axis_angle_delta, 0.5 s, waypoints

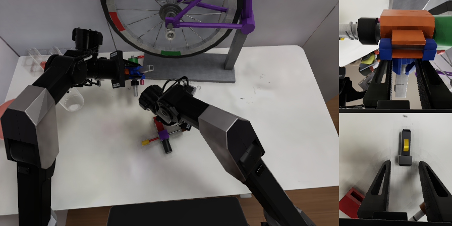R 377 -63 25, 35 -24 -91, -52 -85 2, 33. L 505 74 127, 31 -75 -58, 88 1 47, 30. Camera 87 -3 696, 42 -3 -91, -7 -100 0

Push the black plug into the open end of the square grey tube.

right position: 0.4 -0.2 -1.0; rotation: -0.71 -0.19 0.68 0.6; gripper: 0.0
left position: 0.0 0.0 0.0; rotation: 0.83 0.41 0.38 0.1; gripper: 0.0
